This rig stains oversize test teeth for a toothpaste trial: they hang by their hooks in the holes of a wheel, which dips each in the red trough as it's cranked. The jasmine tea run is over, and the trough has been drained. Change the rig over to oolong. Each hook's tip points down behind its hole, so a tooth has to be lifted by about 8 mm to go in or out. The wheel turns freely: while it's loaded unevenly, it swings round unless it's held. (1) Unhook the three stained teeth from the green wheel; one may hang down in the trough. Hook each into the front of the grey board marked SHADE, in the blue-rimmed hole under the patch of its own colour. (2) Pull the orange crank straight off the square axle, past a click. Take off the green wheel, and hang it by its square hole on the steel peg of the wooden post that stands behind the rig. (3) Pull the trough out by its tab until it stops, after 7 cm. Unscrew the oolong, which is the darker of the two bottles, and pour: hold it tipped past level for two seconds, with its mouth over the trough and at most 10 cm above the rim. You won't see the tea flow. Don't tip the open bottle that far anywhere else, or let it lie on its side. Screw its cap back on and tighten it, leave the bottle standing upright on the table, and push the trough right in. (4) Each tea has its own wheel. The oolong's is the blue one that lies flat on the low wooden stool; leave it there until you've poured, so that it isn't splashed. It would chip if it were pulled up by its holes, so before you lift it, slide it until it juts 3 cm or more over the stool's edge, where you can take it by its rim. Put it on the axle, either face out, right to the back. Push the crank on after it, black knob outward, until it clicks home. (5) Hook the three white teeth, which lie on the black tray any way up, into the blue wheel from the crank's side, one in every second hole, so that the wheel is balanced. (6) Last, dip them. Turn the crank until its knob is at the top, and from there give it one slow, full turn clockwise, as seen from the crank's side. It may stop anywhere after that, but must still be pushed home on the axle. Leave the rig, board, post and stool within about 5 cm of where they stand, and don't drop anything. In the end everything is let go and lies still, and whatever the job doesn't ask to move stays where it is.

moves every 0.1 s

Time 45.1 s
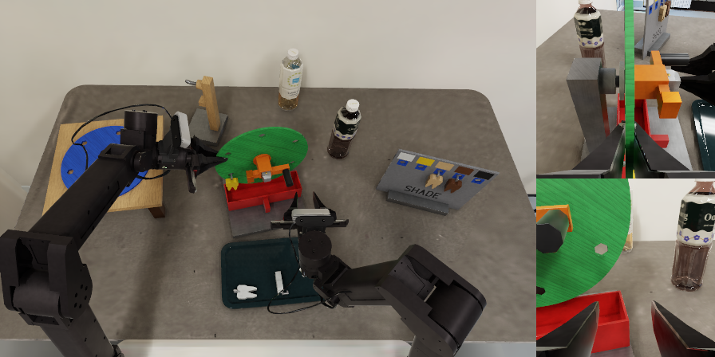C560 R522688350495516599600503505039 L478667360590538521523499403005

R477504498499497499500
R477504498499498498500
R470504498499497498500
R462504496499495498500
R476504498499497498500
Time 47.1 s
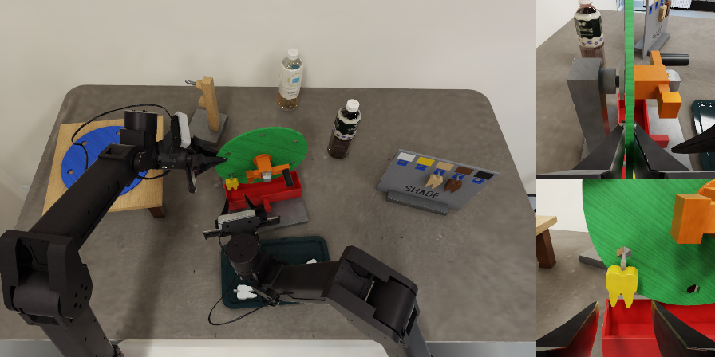C560 R482689347478518596597500522039 L478667360590538521523499403005

R498505499
R500504500
R500503500
R500503500
R500503500
R500502500
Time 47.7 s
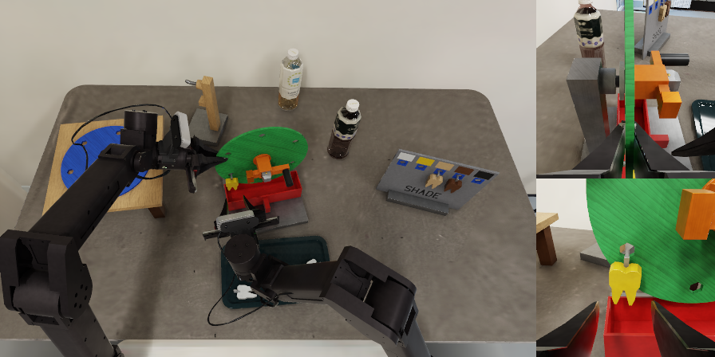C560 R482690347478518596597499523039 L478667360590538521523499403005

hold
hold
hold
R499501510
R498501518
R499501519
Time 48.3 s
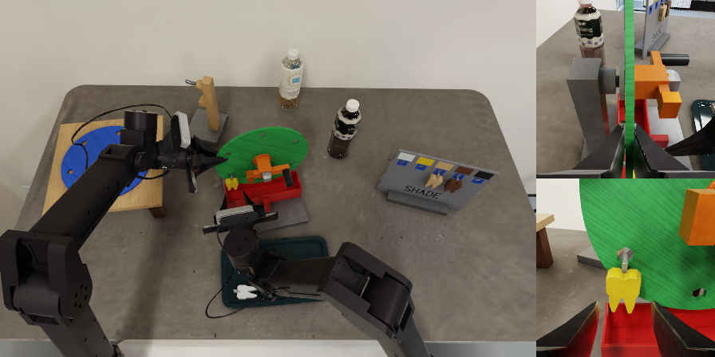C560 R482690351479518596598499521039 L479667360590538521523499403005

R498501515
R496501512
R497501511500498500500
R498501509
R497500508
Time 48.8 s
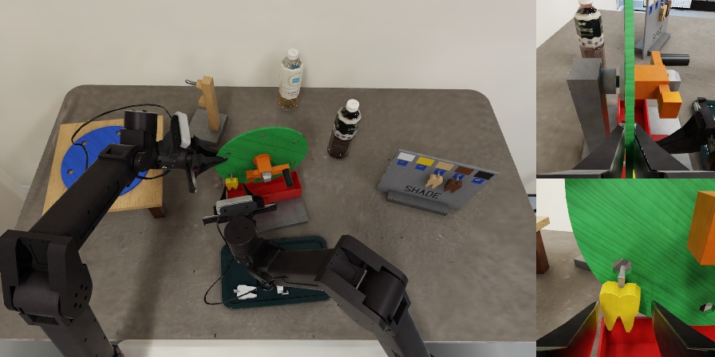C560 R481690356479518596598500522039 L478667360590538521523500403005

R497500508
R498500510
R499500509
R499500505
R498501501
